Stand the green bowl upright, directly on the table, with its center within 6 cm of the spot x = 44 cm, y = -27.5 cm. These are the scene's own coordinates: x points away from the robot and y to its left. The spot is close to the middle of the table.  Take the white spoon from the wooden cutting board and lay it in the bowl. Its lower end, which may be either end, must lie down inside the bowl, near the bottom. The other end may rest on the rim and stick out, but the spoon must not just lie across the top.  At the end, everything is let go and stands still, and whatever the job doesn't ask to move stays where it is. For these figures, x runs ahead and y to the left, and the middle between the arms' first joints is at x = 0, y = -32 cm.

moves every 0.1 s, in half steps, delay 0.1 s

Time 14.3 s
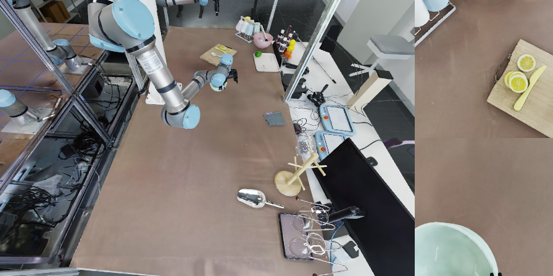C556 R522733519495596529517529406003 L521686729516599498486500401087

R498500508
hold
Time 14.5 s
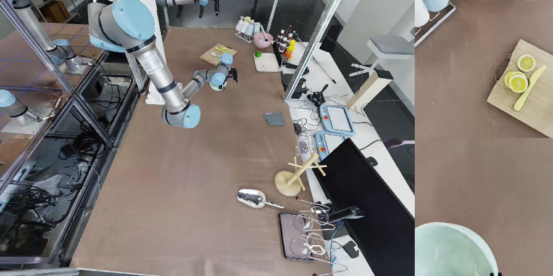C556 R521733520495596529517529406003 L521686729516599498486500401087

hold
R500502496
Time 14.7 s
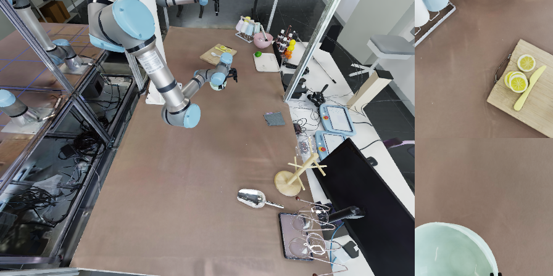C556 R521733521495596529517529406003 L521686729516599498486500401087

R500502496
R500502496
R500500496
R500500496
hold
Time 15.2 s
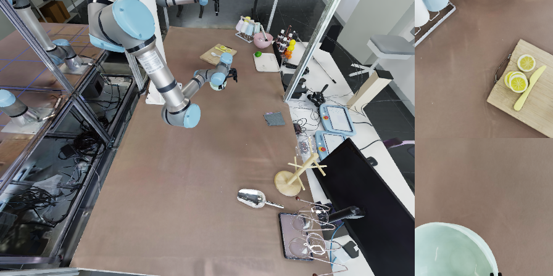C556 R521733520495596529517529406003 L521686729516599498486500401087

hold
hold
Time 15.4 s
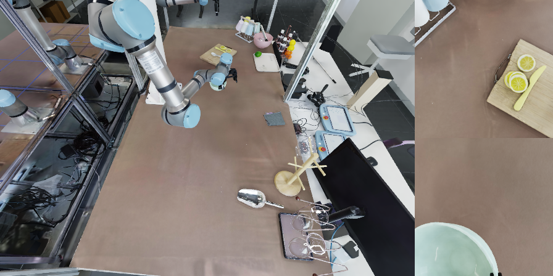C556 R521733520495596529517529406003 L521686729516599498486500401087

hold
R502510500
R502524500
R502536500
R502546500
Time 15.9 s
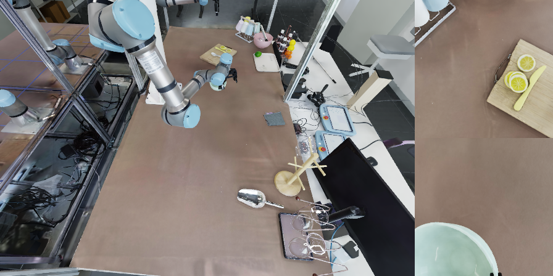C556 R521734520495596529517529406003 L521686729516599498486500401087

R498552500
R498552500
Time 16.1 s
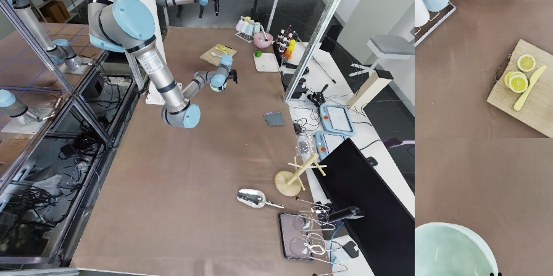C556 R522736520495596529517529406003 L521686729516599498486500401087

R498550500
R498548500
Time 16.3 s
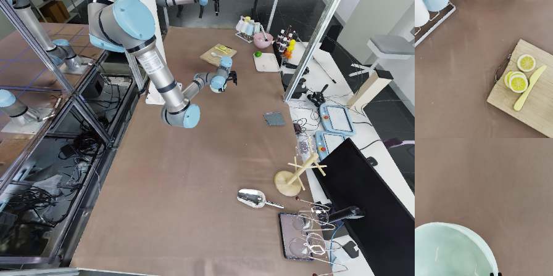C556 R522739520495596529517529406003 L521686729516599498486500401087

R496544502
R496534502
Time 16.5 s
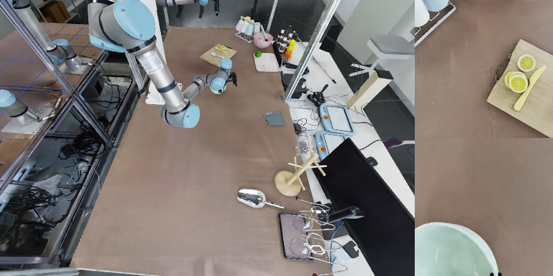C556 R522742520495596529517529406003 L521686729516599498486500401087

R496528502
R498524504
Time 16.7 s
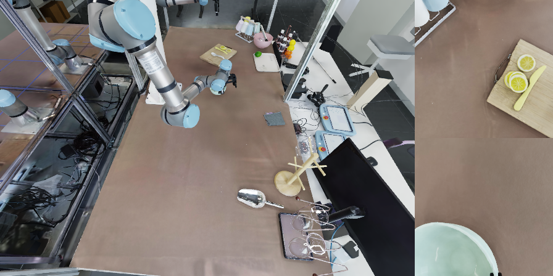C556 R522744520495596529517529406003 L521686729516599498486500401087

R498520504
R498516504
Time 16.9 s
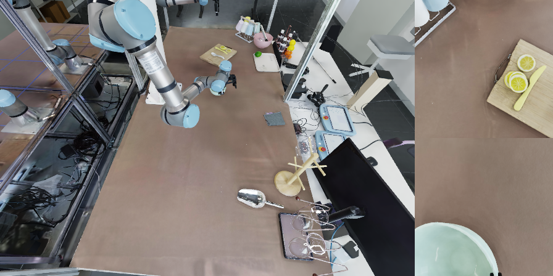C556 R522745519495596529517529406003 L521686729516599498486500401087

R498512504500502502540
R498508504500502502540
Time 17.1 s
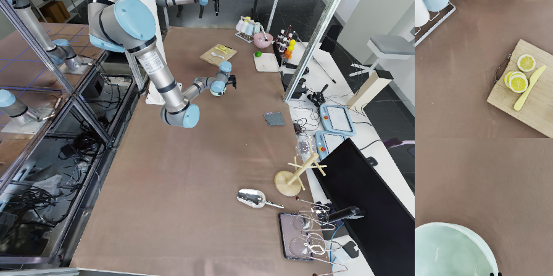C556 R522746519495596529517529406003 L521686729516599498486500401087

R498506504500500500540
R498504504500500500540
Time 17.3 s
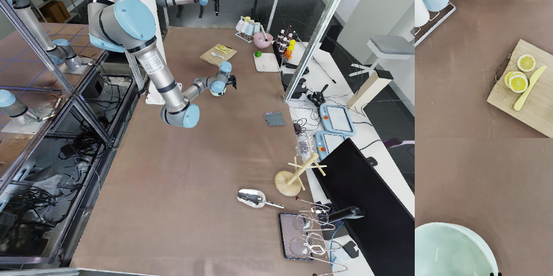C556 R522747519495596529516529406009 L521686729516599498486500401087

R498504504500500500540
R498502504500500500540
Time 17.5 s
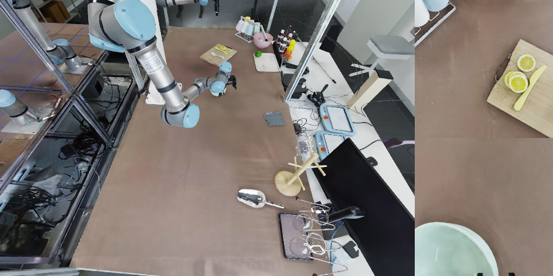C556 R522747519495596529516529406037 L521686729516599498486500401087

R498490500500500500540
R500478496500500500540
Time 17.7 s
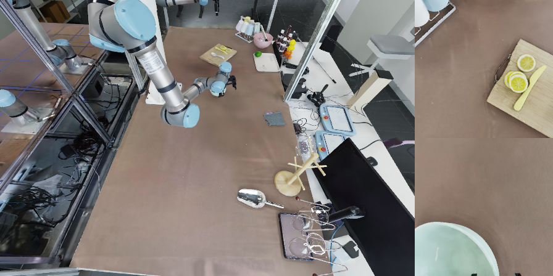C556 R522747520495596529516529406048 L521686729516599498486500401087

R502466492500500500534
R502458488500500500520
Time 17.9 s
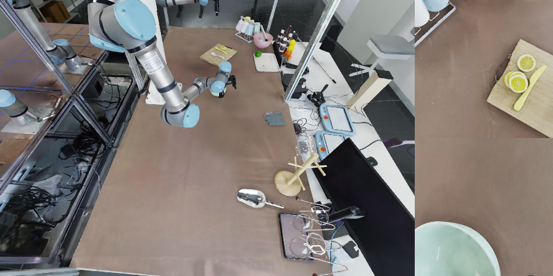C556 R521746520495596529516529406080 L521686729516599498486500401087

R505454482500500500507
R506464484500500500505
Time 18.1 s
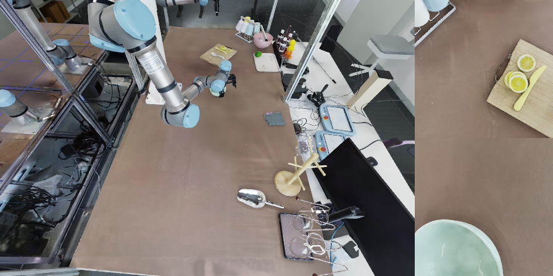C556 R521744520495596529516529406084 L521686729516599498486500401087

R504476486
R504486488
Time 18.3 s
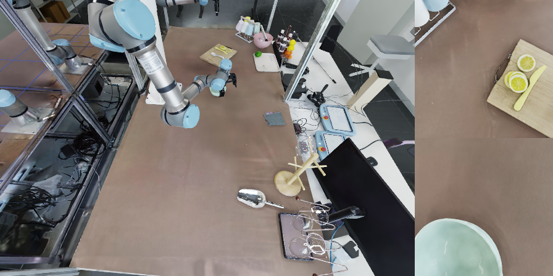C556 R521742519495596529516530406087 L521686729516599498486500401087

R504492490
R504496492
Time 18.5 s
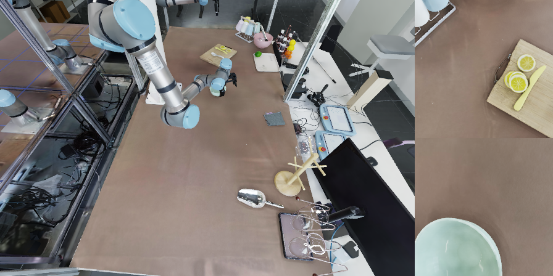C556 R521741519495596529516530406087 L521686729516599498486500401087

R502496492
R502498494
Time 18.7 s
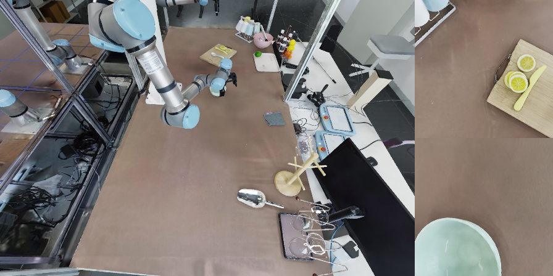C556 R522740519495596529516530406087 L521686729516599498486500401087

R502498496
hold
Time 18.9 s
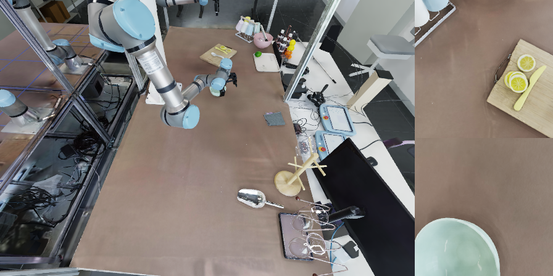C556 R522740518495596529516530406087 L521686729516599498486500401087

hold
hold
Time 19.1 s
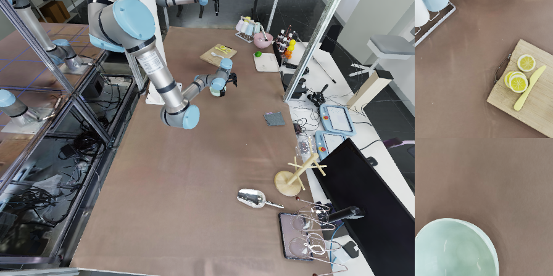C556 R522740518495596529516529406087 L521686729516599498486500401087

R500496486
R502478442496500500500
R501452382492500498500
R495420318488500496500
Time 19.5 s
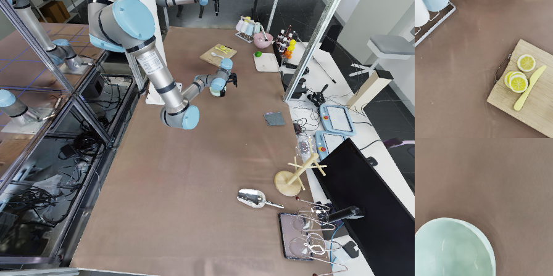C556 R522739515495596529516529406087 L521686729516599498486500401087

R484390266484500496500
R483406306488500496500
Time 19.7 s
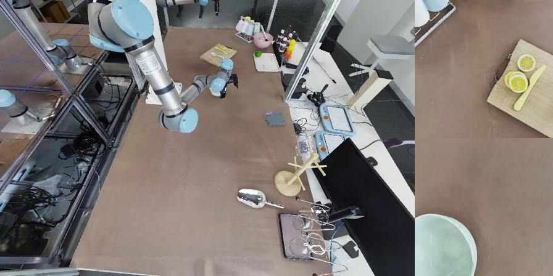C556 R522735506496596526516527405087 L521686729516599498486500401087

R466392293486500498500
R452386297488500498500
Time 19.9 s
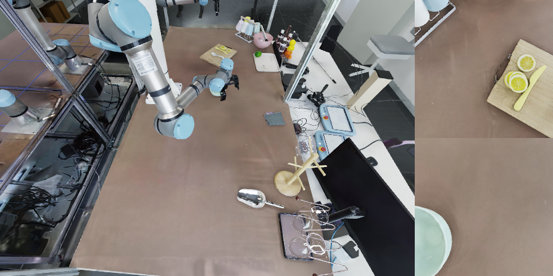C556 R521729492496597523517524404087 L521686729516599498486500401087

R445384305488500498500
R448400339490500500500
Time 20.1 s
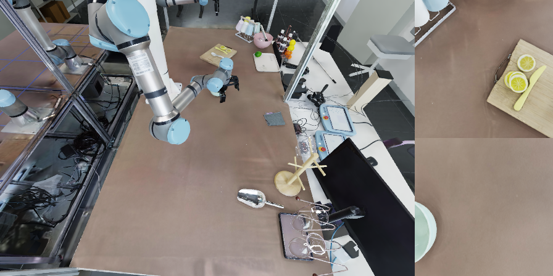C556 R519722480497598521517521404087 L521686729516599498486500401087

R461430391494500500500
R474458435
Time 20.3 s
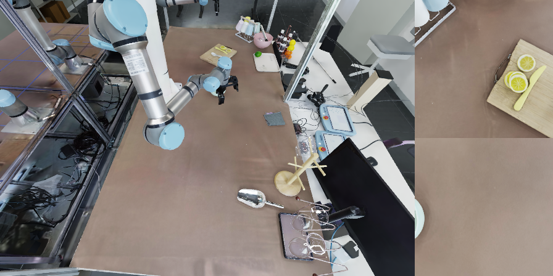C556 R515714467497598518517518403087 L521686729516599498486500401087

R487478466
R494490484
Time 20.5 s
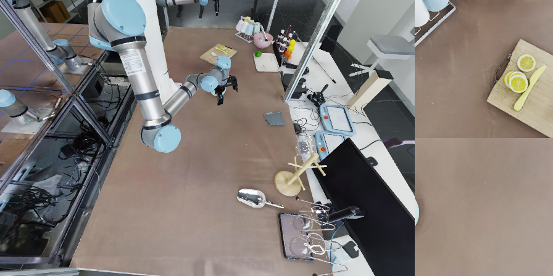C556 R514712464497598518517518403087 L521686729516599498486500401087

R498496494
hold
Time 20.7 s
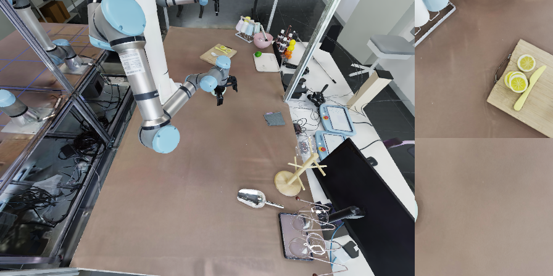C556 R513712463497598517517518403087 L521686729516599498486500401087

hold
hold
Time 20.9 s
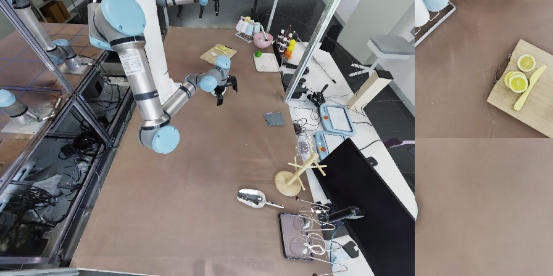C556 R513712463497598517517518403087 L521686729516599498486500401087

hold
L504508490500502502500
L515530462502508508500
L526566417506518516500
L534606367511528524500
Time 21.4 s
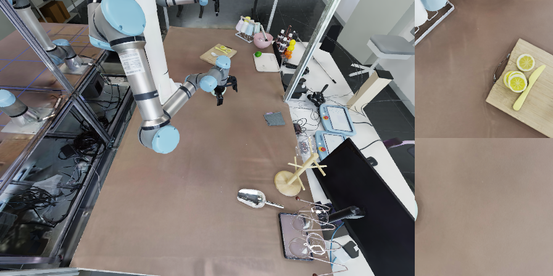C556 R513712463497598517517518403087 L522688727514599498484500401087

L531644317513538532500
L524624345511532526500
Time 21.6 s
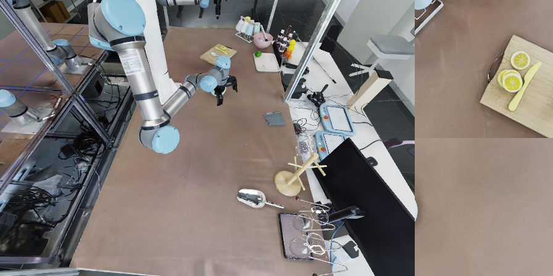C556 R513712463497598517517518403087 L524694718509600500477502403087

L507644318511536528500
L486656300509538530500
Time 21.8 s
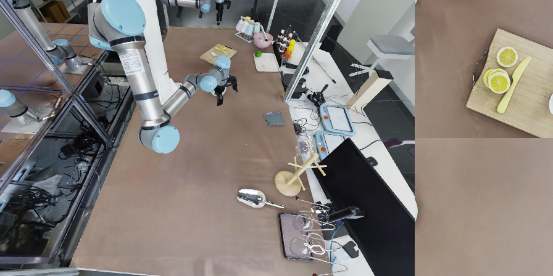C556 R513712463497598517517518403087 L526703708503600502470502405087

L484626338507530524500
L467632329507532524500
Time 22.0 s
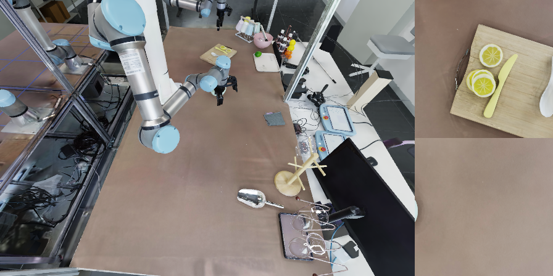C556 R513712463497598518517518403087 L525712696497600504463502407087

L456622339505528522500
L456604365504524518500
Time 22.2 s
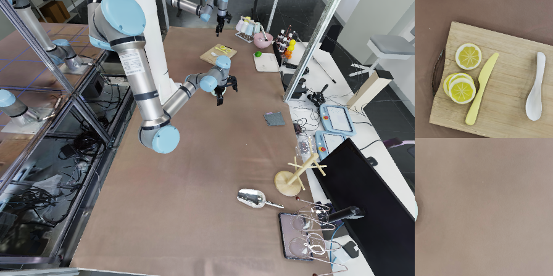C556 R513712463497598518517518403087 L524717689494600505458502409087

L465574403502518512500
L476546439502510508500
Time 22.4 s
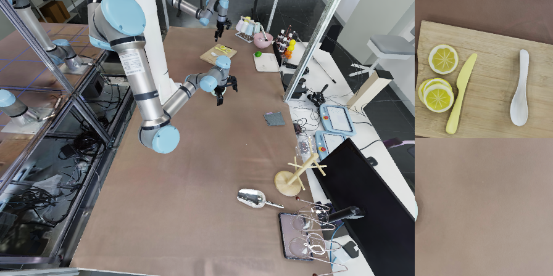C556 R513712463497598517517518403087 L521724680490599506453501411087

L487526468500506504500
L494512484
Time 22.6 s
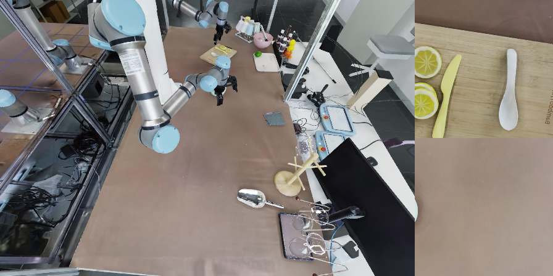C556 R513712463497598517517518403087 L519727676488599507451500413087

L498506492
L498504496
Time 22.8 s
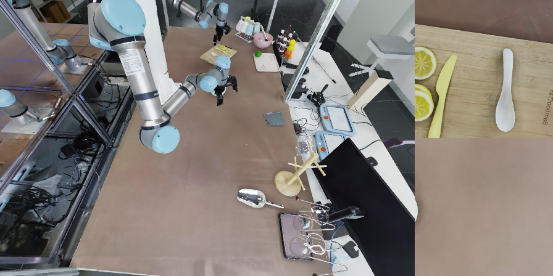C556 R513712463497598517517518403087 L519728675488599507450500413087

hold
hold
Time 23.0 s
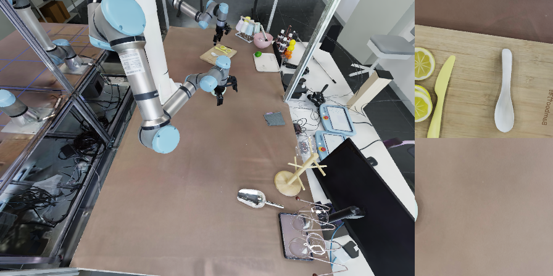C556 R513712463497598517517518403087 L519728674488599507450500413087

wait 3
L512528490
L529590461
L542652429502502500500
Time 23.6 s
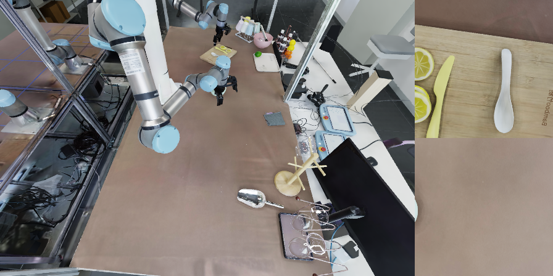C556 R513712463497598517517518403087 L519730674488599507450500413087

L542668417
L530636431
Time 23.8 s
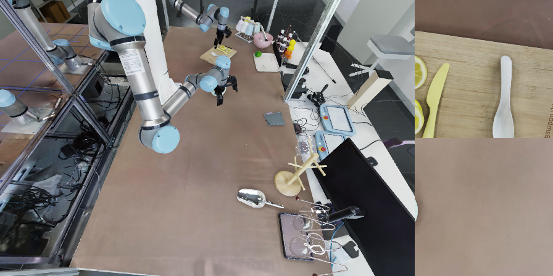C556 R513712463497598518517518403087 L522737671488599507450500413087

L519592451
L509550472
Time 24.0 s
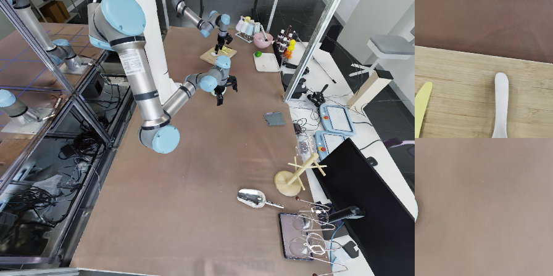C556 R513712463497598518517518403087 L524746666488599507450500414087

L506524486
L502512494
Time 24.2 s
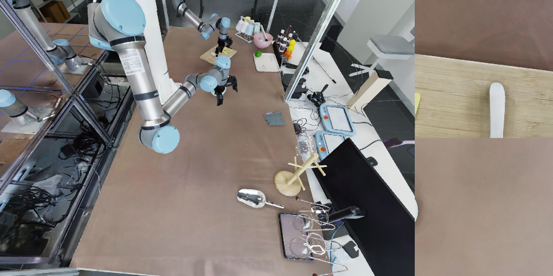C556 R513712463497598518517518403087 L524750664488599508450500414087

L502504498
L500502498
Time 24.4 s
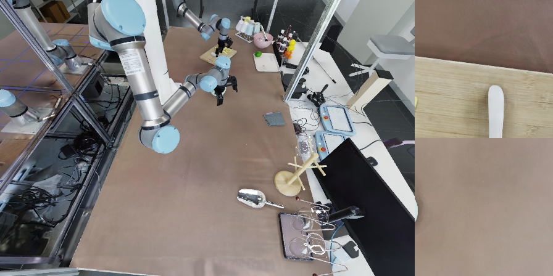C556 R513712463497598517517518403087 L525751663488599508450500414087

hold
L500498500498500500460
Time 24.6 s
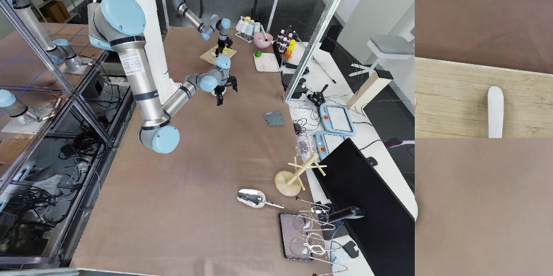C556 R513712463497598517517518403087 L525751663488599508449500414087

L500498500498500500460
L500498502498500500460
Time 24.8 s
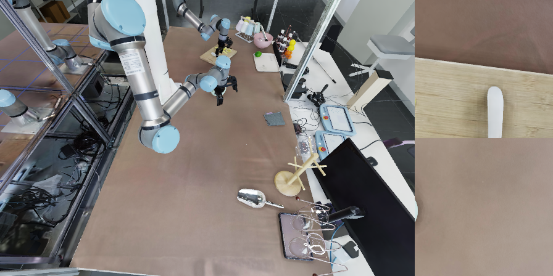C556 R513712463497598517517518403087 L525751663488599507449500414087

hold
L500498504500500500460
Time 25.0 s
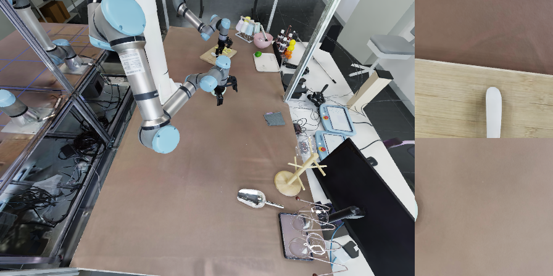C556 R513712463497598517517518403087 L525751663488599507449500414062

L500498504500500500460
L500500502500500500460
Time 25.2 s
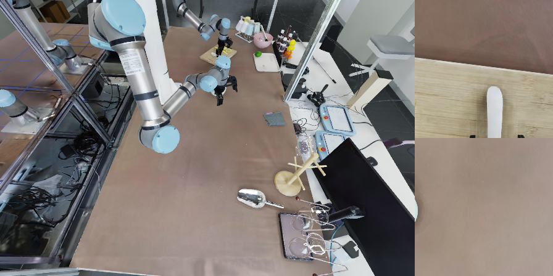C556 R513712463497598517517518403087 L525751663488599507449500414047

L500500500500500500460
L500500500500500500460
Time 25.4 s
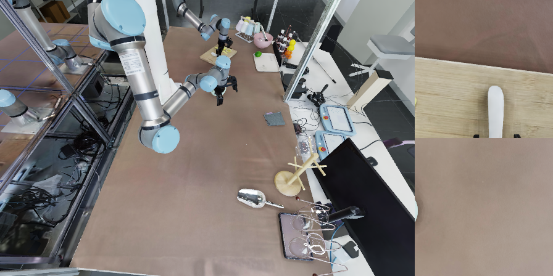C556 R513712463497598517517518403087 L525751663488599507449500414034

L500500498500500500472
L500500498500500500485
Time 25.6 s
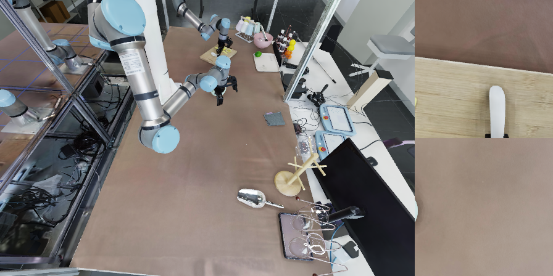C556 R513712463497598517517518403087 L525751663488599507449500414015

L500500498500500500486
L500500498500500500486
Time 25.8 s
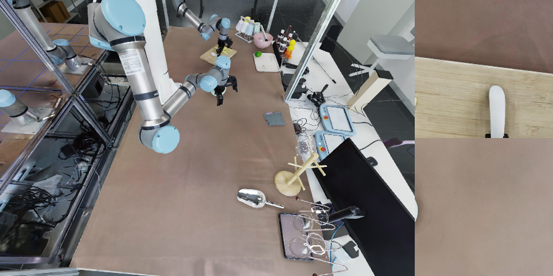C556 R513712463497598517517518403087 L525751663488599507449500414014

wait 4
L500488500
L500476500
L500466500
L500456502
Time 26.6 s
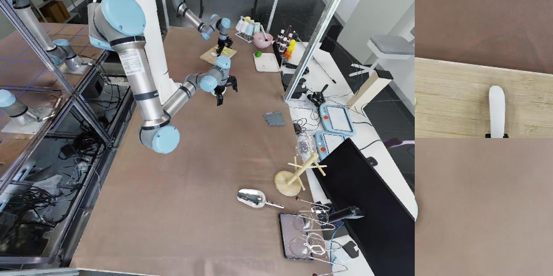C556 R513712463497598517517518403087 L525750663488599507449500414014

L500452504
L500450504
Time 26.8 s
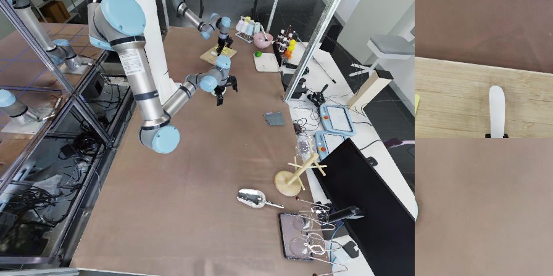C556 R513712463497598517517518403087 L525748663488599507449500414014

L500450504
L500450504
